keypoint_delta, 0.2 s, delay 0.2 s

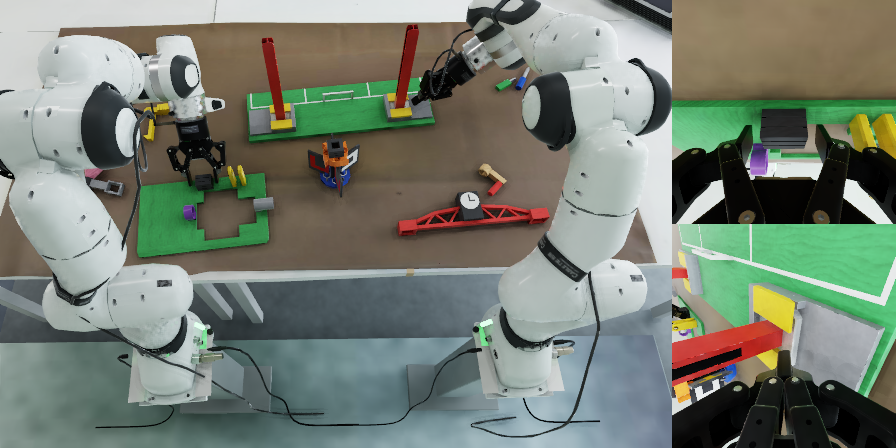R 211 1037 846, -74 64 -21, 62 77 16, 0. L -344 1059 609, 7 77 -64, 99 0 12, 64. Camera 1089, -1 91 42, 100 1 0

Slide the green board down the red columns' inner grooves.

R500500500 L500500500461500495540501504
